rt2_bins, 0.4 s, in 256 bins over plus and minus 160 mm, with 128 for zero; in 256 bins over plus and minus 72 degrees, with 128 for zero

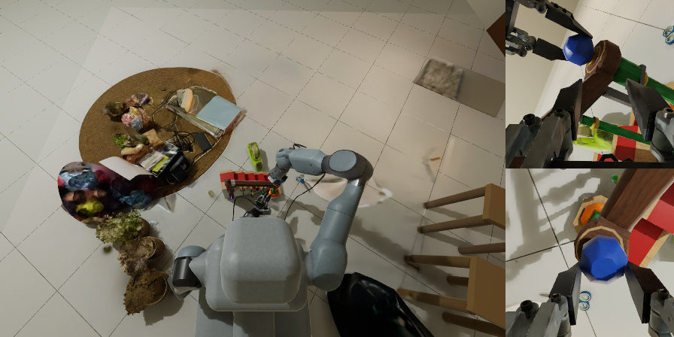R 474 -151 270, -1 -1 -100, 74 67 -1, 38. L 397 -98 252, 80 -57 -18, -41 -32 -85, 38. Camera 27 25 1453, 41 -1 -91, 0 -100 2

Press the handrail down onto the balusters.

0 128 129 128 128 128 128 119 128 128 128 128 128 128 157
